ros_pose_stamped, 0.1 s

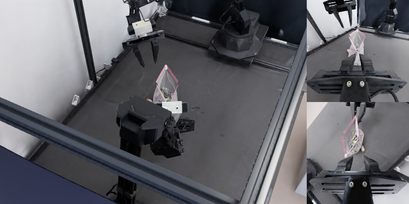R 211 -67 162, -43 32 -85, 73 67 -13, 35. L 73 58 104, 46 -84 -27, -88 -48 0, 11. Camera -233 744 982, 31 -59 -74, -89 -46 -1
right_pose: {position: {x: 0.2107, y: -0.0670, z: 0.1618}, orientation: {x: -0.405, y: -0.871, z: -0.055, w: 0.273}}
right_gripper: {position: 0.0352}
left_pose: {position: {x: 0.0731, y: 0.0577, z: 0.1045}, orientation: {x: 0.685, y: -0.407, z: 0.520, w: 0.308}}
left_gripper: {position: 0.0112}

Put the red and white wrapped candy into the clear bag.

right_pose: {position: {x: 0.2195, y: -0.0510, z: 0.1351}, orientation: {x: -0.365, y: -0.874, z: -0.042, w: 0.319}}
right_gripper: {position: 0.0360}
left_gripper: {position: 0.0000}
